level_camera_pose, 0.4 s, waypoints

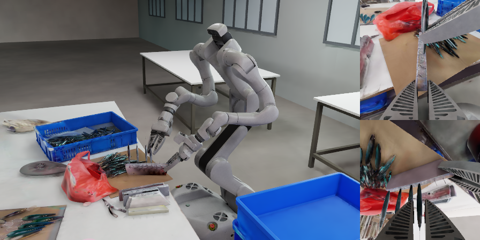R -151 762 1598, -34 63 -70, 90 0 -43, 26. L -75 853 1582, -71 70 -1, -1 0 100, 25. Base. Camera 895, 0 34 94, 100 0 0
R462691649466563430590500457026 L481713646429570499499500600025 B500500500

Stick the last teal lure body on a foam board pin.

R463687654467562429593509464028 L481714645429570499499500600019 B500501500
